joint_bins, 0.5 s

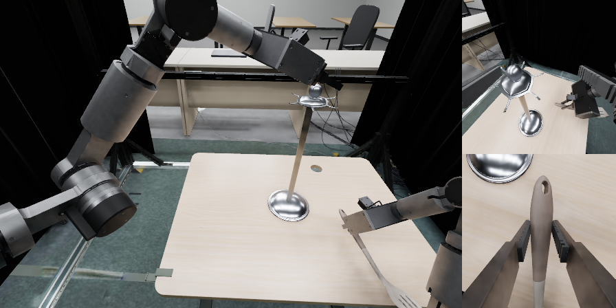R joints 130 -84 -77 -109 12 126 -23, 520 -340 84, 43 12 -90, 29 -96 1, 24. L joints -165 -122 123 -70 -34 75 -4, 594 -174 476, 38 -82 -43, -90 -43 0, 92. Torso joints 453. Base. Head 0 38. Camera 138 1 624, 80 0 -61, 1 -100 1

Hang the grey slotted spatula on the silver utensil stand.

114 101 110 73 95 102 175 0 128 128 128 128 128 128 128 255 128 128 128 128 128 128
